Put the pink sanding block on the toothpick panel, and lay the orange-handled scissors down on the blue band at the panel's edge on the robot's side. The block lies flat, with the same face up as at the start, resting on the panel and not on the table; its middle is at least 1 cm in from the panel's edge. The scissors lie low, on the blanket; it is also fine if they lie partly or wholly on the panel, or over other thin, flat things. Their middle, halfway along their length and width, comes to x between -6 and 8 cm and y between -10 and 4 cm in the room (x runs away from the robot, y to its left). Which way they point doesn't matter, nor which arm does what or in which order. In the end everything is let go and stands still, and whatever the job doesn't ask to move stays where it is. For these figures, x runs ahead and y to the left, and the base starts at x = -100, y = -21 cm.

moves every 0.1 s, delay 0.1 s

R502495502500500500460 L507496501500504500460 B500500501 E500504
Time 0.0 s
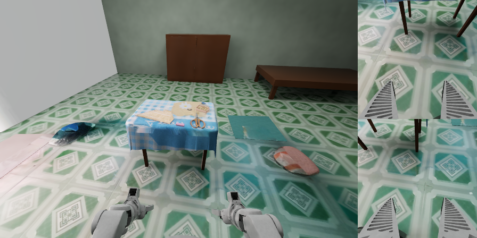C533 R566715350500586551600500501110e556611231 L452713353501585552600499500110e440611232 E500533

R503489504501500500460 L513490503501508499460
R506481507501500500460 L523482504501514499460
R509477509501501500468 L528478504501517500472
R510474510502501500476 L530475505501519500480
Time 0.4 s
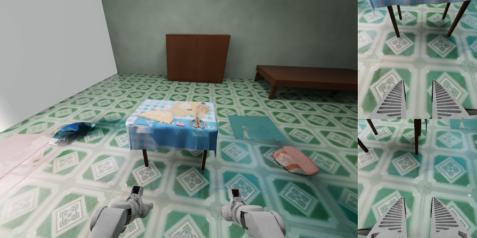C533 R567709352500586552600499500047e556611231 L462707354511585552599497483052e435610234 E500533

R508472512 L528474508501519500500
R509472511502500500500 L527474508502519499500
R509472512 L528473509502519499500
R509472512502501500500 L529473508502519500500
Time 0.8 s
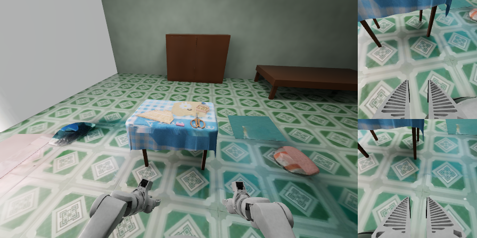C533 R571697356501584554600499500041e558611233 L477696356528583548589496454046e424606242 E500533

R509471512 L530473509502519500500
R508472512502501501500 L529473509502519499500
R508472512502500500500 L528472510502519499500
R508472512502500500500 L529472511502519499500
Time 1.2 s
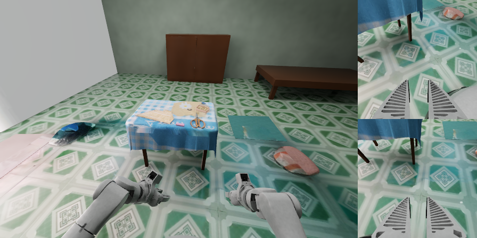C533 R574688360501583556600499499041e559612235 L489688357540582540576495435046e417602253 E500533

R509471512502500500500 L530471512502519499500
R509471513502501500500 L529471513503519499500
R509471513502501500500 L529471513503519499500
R508471513503500501500 L530471512502519499500
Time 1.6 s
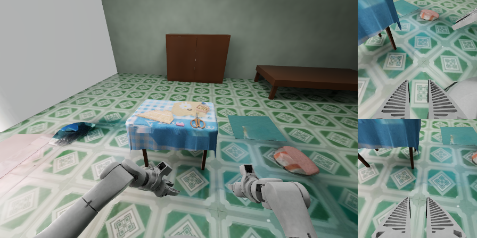C533 R577677364502582558600499498041e562612239 L502678359552580529555495416046e413595268 E500533

R508471512 L530470513502519499500
R509471511502500500500 L530470514503519499500
R513472511e560495516 L530470514503519499500
R518468512500502497500e557492520 L530470514503519499500
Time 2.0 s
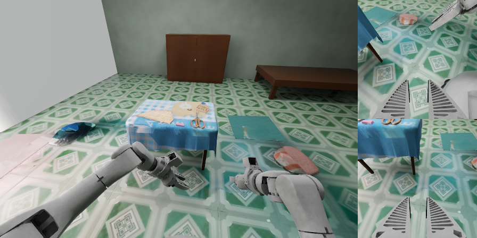C533 R577668368499579561600502499041e571611242 L515668360559579514530495405046e415587284 E500533

R521464513501502497500e549491521 L532469514503519498500
R522461515502502497500e540490521 L533469514503519498500
R521463516503501498500e531490520 L534469513503519498500
R517467516503501499500 L535469513503519498500
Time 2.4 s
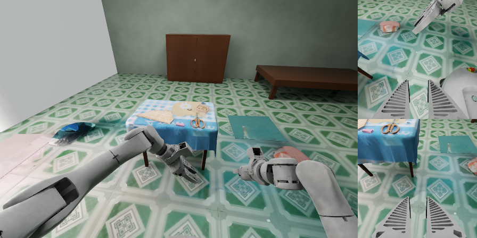C533 R582656372501579562600501498041e585609249 L528658363563578499503496400046e423577299 E500533

R514470514 L535469512503519498500e531461540
R510475511502500499500e517492514 L530473510503516498500e529461535
R511479510 L522474513503513499500
R507488506 L513484508502507500500
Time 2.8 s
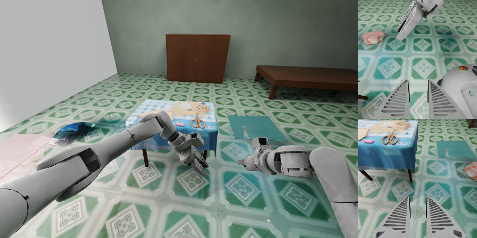C533 R585646376501577564600500498041e591606254 L539650366563577486480499402046e432567310 E500533

R504495504 L507492504
L501498501
hold
hold
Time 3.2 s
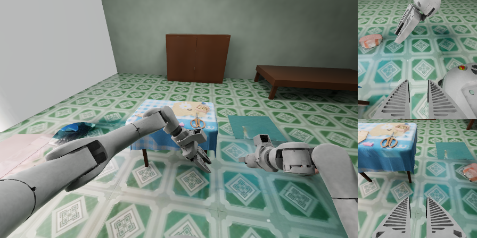C533 R587645377502577564600500497041e592606256 L541648367563577486478500402046e436563313 E500533

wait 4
B505502500
B509504500
B514506500
B518507500
B521509500
B523509500
B519508500
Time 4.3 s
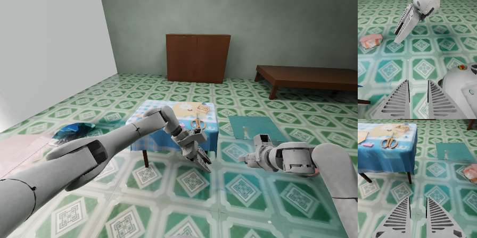C533 R587645377502577564600500497041e592606255 L541648367563577486478500402046e436563313 E500533

B519508500
B519508500
B520509500
B522509500
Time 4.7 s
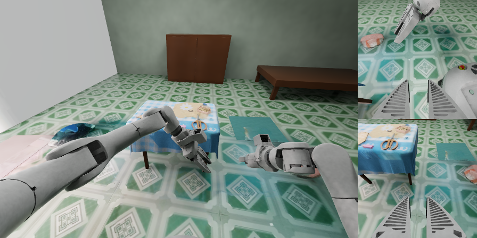C533 R587645377502577564600500497041e592606255 L541648367563577486478500402046e436563313 E500533

B523510500
B519508500
B519508500
B519508500
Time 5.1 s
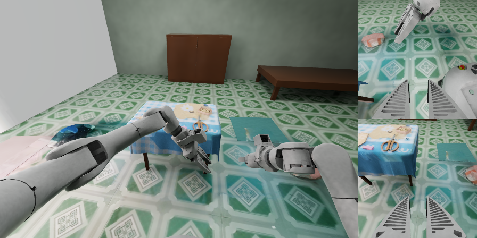C533 R587645377502577564600500497041e592606255 L541648367563577486478500402046e436563313 E500533

B520509500
B522510500
B519508500
B519508500
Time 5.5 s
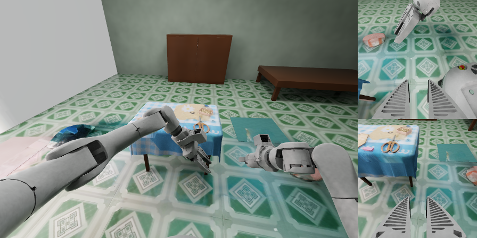C533 R587645377502577564600500497041e592606255 L541648367562577486478500402046e436563313 E500533

B519508500
B520509500
B522510500
B518508500
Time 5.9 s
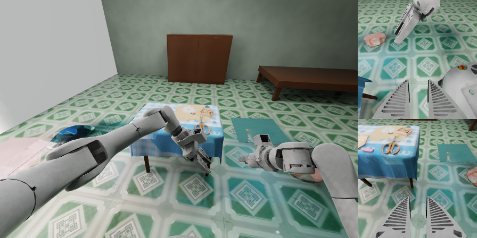C533 R587645377502577564600500497041e592606255 L541648367562577486478500402046e436563313 E500533

B519508500
B519508500
B521509500
B523510500
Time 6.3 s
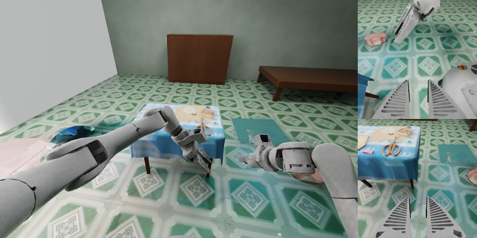C533 R587645377502577564600500497041e592606255 L541648367562577486478500402046e436563313 E500533

B519508500
B519508500
B519508500
B521509500
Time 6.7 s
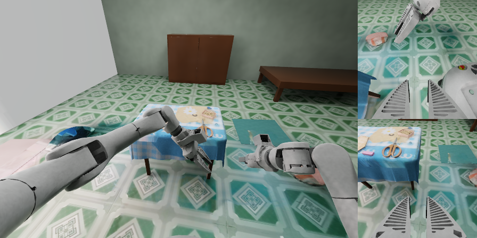C533 R587645377502577564600500497041e592606255 L541648367562577486478500402046e436563313 E500533

B519508500
B520509500
B520509500
B521509500
